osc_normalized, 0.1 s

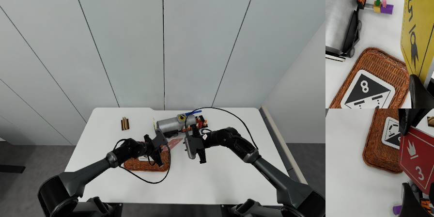R 246 -74 303, 19 55 -81, 91 21 36, 26. L 257 51 232, 33 -43 -84, -86 -49 -9, 4. Camera -60 24 955, 63 2 -77, 1 -100 -2

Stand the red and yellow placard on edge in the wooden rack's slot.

[-0.002, 0.001, -0.002, 0.000, 0.000, 0.000, 0.50, -0.019, 0.009, -0.004, 0.043, -0.062, -0.093, 1.00]
